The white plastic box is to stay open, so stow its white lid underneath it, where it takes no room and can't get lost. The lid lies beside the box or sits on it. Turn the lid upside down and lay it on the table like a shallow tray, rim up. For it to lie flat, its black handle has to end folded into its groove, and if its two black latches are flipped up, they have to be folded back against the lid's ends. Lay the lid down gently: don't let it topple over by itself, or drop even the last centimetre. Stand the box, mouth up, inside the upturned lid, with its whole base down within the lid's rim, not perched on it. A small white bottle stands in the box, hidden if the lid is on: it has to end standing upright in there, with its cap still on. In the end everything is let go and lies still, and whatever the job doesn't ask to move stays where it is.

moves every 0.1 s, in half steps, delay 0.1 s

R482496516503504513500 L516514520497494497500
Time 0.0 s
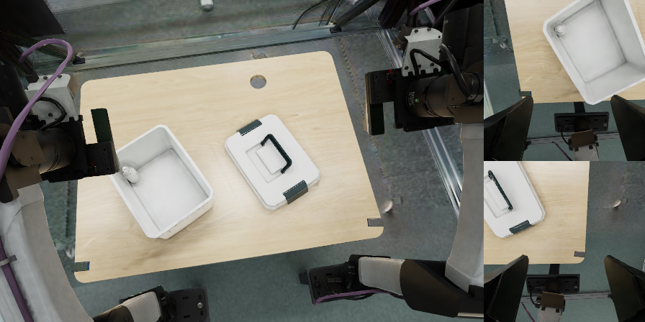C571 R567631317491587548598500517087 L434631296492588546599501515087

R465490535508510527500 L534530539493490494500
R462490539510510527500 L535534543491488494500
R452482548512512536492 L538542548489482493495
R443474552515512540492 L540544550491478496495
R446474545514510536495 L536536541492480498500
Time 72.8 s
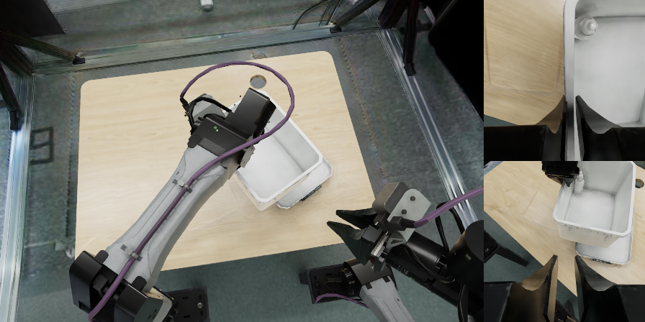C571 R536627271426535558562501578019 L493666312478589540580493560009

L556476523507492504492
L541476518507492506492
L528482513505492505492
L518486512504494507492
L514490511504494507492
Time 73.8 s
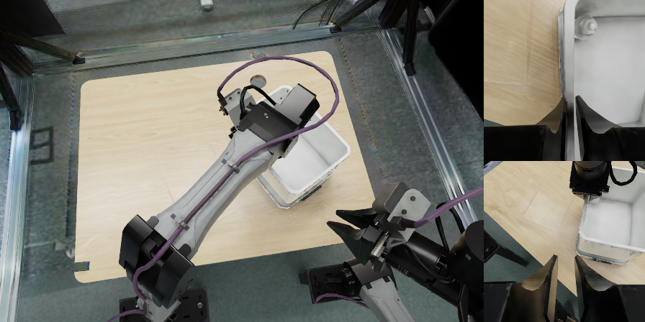C571 R536627271426535558562501578019 L508668316477589539578493562009

L496496509509496504492
L496496509509498504492
L496494509507498506492
L496488509509498504492
L498484510509498504492
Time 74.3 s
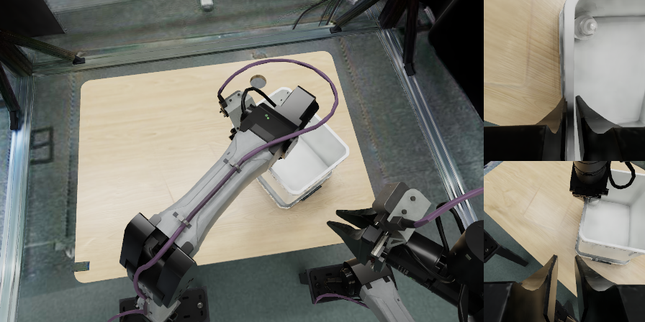C571 R536627271426535558562501578019 L508670316477589539578494562009

L498486510509498504492
L496486509509498504492
L496486507507498504492
L498488508506498501492
L499488506
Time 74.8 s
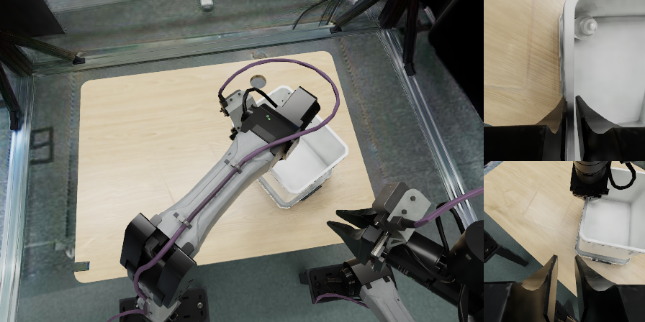C571 R536627271426535558562501578019 L507669317475588541578494562009

L501490504
L503490503
L503490503
L502492500
L500496498
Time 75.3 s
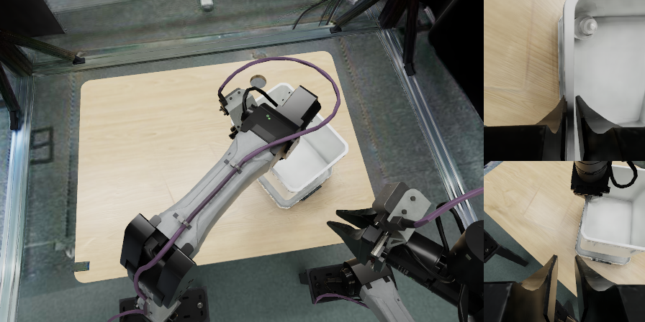C571 R536627271426535558562501578019 L507668318474587542578493563009

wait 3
L498504500500502500492
L498510501498504500492
L498514501
L498520501
L496526501
L494528499498506501492
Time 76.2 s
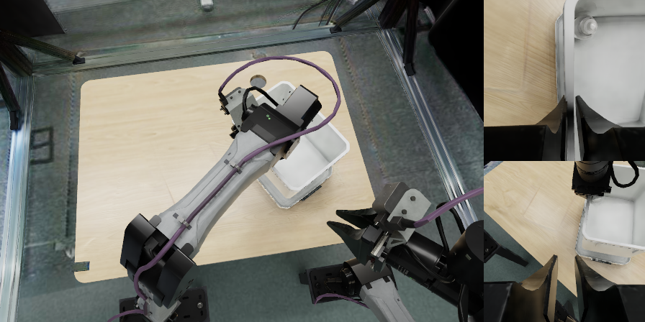C571 R536627271426535558562501578019 L508669318475587543578491563009

L495528497498506501492
L494526499
L494522499
L496520499
L494520499
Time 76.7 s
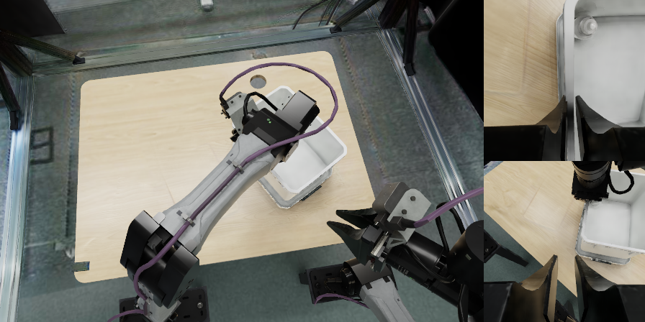C571 R536627271426535558562501578019 L508673318475587542578493562009

L494518499
L495520497
L494520499
L495518497
L493518496
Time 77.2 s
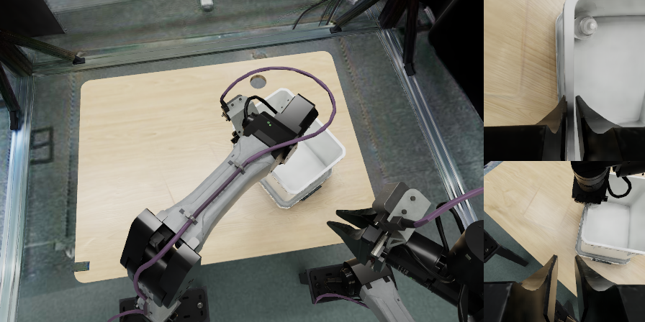C571 R536627271426535558562501578019 L508676318475587542578492562009

L493520496
L495516497
L493518496
L493522496
L493524496
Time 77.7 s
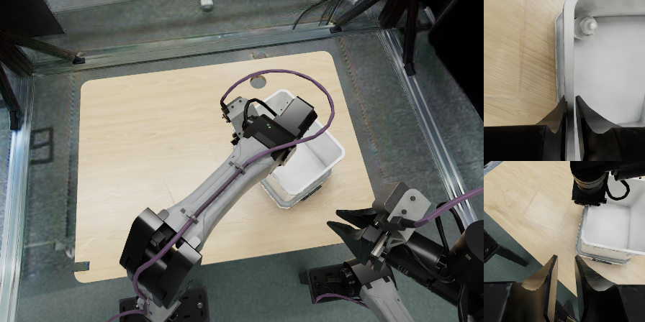C571 R536627271426535558562501578019 L508677318475587543578492562009

L493530496
L493536496
L500500500500500500493
hold
hold
